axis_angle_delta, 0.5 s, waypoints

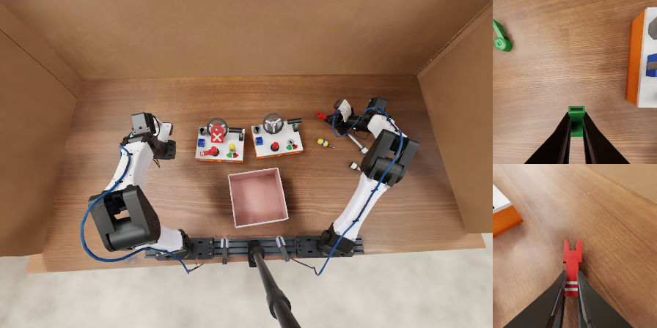R 515 -334 27, 49 65 -58, 79 -61 0, 13. L 352 322 93, 30 2 -95, -7 -100 -4, 14. Camera 31 33 899, 31 -1 -95, -2 -100 0

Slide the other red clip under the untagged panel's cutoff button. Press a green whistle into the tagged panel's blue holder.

right position: 0.0 0.1 -0.1; rotation: 0.94 -0.34 0.03 0.6; gripper: 0.0
left position: 2.3 -5.9 2.8; rotation: -0.19 -0.98 -0.01 22.6; gripper: 0.0
